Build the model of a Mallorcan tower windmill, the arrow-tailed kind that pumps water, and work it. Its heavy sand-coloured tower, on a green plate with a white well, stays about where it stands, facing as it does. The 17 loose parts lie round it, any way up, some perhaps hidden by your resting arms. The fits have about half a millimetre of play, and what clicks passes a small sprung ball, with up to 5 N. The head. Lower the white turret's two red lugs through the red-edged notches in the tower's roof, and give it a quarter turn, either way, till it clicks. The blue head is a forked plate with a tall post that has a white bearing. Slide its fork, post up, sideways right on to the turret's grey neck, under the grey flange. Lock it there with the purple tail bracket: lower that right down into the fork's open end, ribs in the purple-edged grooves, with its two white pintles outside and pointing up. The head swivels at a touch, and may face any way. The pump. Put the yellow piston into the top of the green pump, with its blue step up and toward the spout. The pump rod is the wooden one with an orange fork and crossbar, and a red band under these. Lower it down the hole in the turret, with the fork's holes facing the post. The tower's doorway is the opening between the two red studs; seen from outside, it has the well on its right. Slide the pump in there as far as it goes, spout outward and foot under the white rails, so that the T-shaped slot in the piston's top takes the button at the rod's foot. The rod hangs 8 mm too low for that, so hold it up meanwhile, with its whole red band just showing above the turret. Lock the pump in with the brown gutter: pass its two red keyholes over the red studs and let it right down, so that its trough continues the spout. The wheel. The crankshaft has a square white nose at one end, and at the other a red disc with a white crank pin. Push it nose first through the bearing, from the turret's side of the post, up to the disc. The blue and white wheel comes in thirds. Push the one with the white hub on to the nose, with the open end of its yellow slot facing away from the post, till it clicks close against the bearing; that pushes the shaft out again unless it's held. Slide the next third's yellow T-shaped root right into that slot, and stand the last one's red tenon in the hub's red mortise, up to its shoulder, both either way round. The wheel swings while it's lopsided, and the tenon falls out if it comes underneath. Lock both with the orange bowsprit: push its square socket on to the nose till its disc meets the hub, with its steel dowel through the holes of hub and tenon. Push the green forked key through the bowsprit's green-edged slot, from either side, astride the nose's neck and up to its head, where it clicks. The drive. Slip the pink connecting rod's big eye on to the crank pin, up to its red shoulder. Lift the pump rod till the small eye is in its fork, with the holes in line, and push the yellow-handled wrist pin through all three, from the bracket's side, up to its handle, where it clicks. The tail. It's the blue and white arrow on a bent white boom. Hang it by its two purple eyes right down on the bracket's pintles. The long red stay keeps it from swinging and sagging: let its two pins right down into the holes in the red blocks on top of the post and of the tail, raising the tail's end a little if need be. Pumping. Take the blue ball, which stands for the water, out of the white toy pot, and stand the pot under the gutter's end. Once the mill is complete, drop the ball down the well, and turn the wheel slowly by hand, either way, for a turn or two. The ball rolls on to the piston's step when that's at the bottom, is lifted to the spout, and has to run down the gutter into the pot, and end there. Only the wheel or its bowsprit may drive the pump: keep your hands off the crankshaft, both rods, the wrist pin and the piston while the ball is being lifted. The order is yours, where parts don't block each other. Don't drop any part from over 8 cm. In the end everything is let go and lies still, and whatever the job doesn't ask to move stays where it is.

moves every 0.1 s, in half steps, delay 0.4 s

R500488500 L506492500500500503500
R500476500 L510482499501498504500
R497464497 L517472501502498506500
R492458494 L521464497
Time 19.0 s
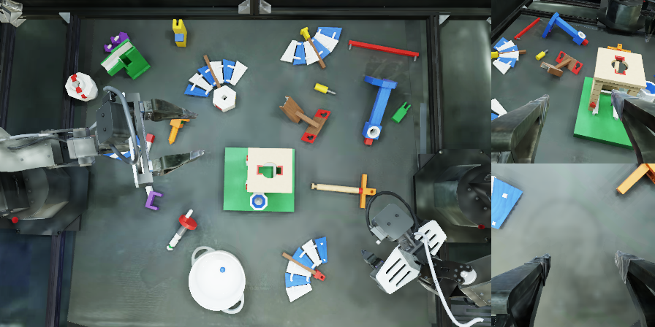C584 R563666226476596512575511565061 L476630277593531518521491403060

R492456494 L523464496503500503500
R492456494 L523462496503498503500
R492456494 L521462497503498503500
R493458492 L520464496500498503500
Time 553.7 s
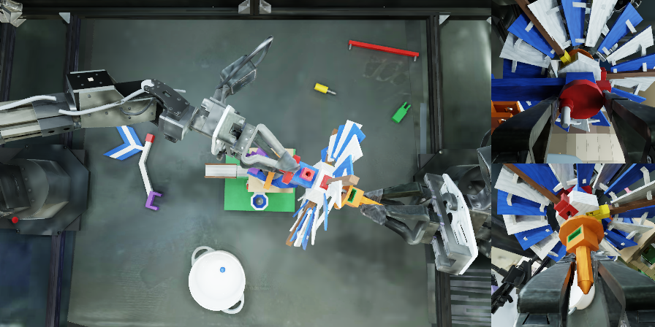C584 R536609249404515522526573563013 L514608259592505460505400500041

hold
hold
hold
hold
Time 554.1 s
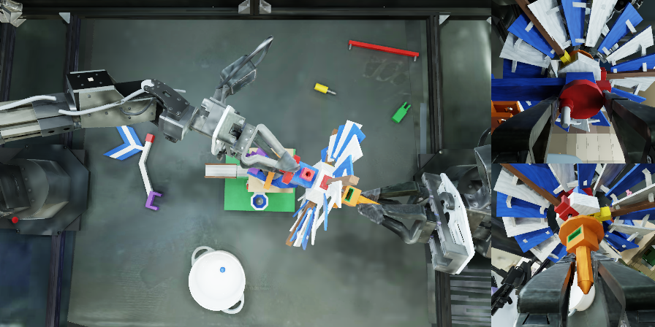C584 R536608249404515522526573563013 L514608259592505460505400499041

hold
R498500501
R494500502
R494500502
R494500502
R496500501
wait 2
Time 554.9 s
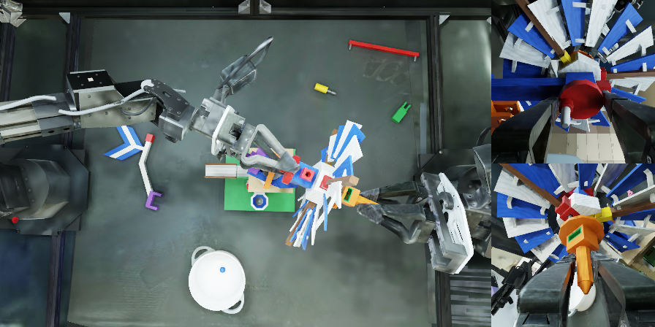C584 R535608249404515522526573563013 L514608259592505460505400499041

hold
R496500501
R493500501
R494500502
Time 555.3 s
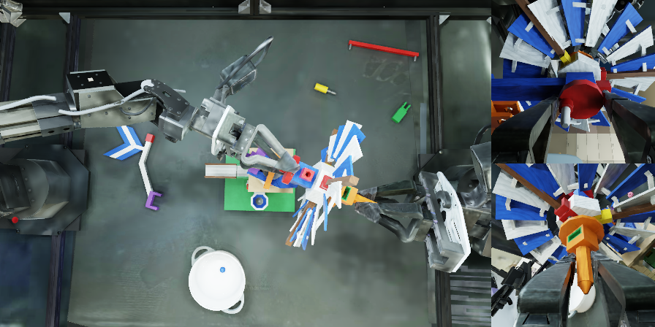C584 R534608249404515522526573563013 L514608259592505460505400499041

R494500502
R494500502
R494502502
hold
hold
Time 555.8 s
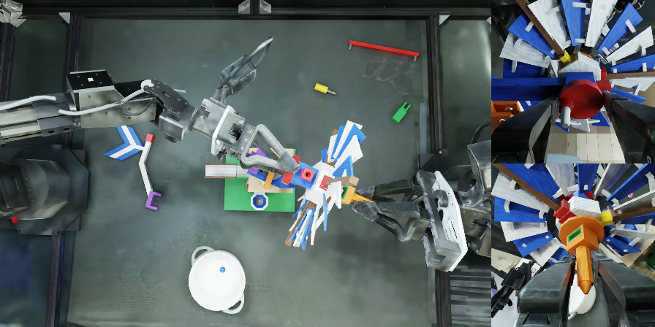C584 R533608250404515522526573563013 L514608259592505460505400499041

hold
hold
R496500501503500500490
R494500502
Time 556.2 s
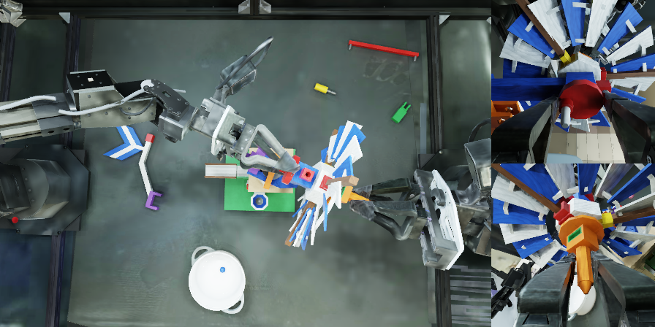C584 R533608250404515522526573563013 L514608259592505460505400499041

R493500501
R497498503500502500490
R498498507
R500498506
R499498508501504502490
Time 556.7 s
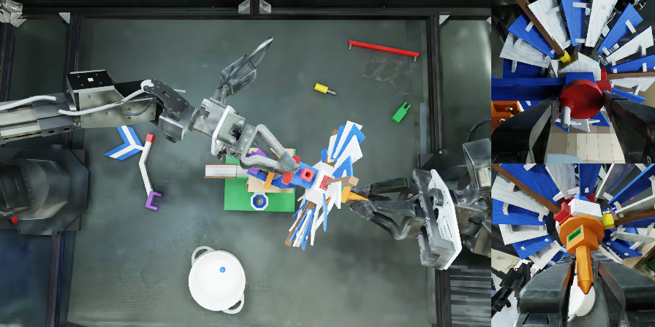C584 R532608250404515522526572564013 L514608259592505460505400499041

R499496508
R501496510
R499496511
R499496511
R501494510
R501496510
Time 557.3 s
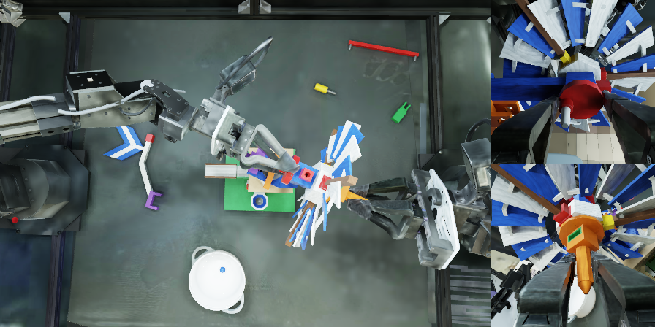C584 R532608250404515522526573564013 L514608259592505460505400499041

R501496510
R501496510
R501496510
R499498508
R501496510
R501496510
R501496510
R501496510
R499498508
R500498506
R501498502500500500490 L500500500
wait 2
R500498503500502500515
R500498503500502500515
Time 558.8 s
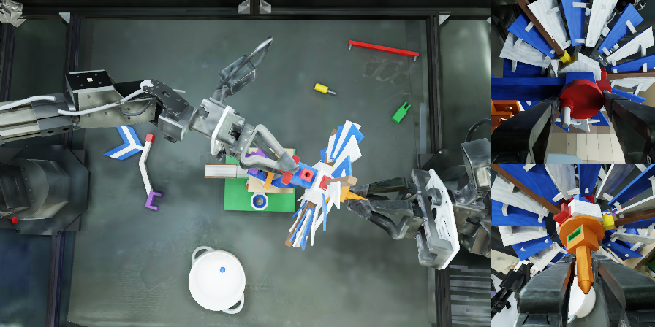C584 R532608250404515522526572564013 L514608259592505460505400499041

R500500503501500502512
hold
R502502496
R502504496
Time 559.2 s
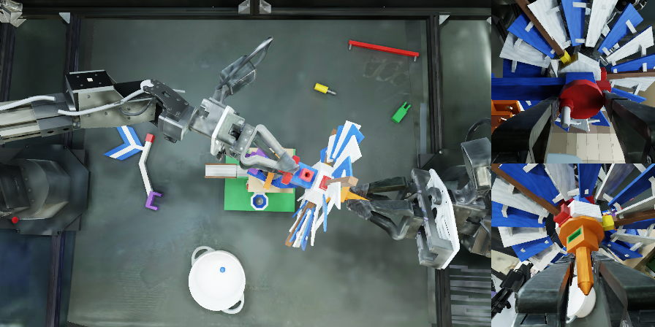C584 R532608251404514523526573563025 L514608259592505460505400499041

R502504496
R509504495
R516502494
R519500494
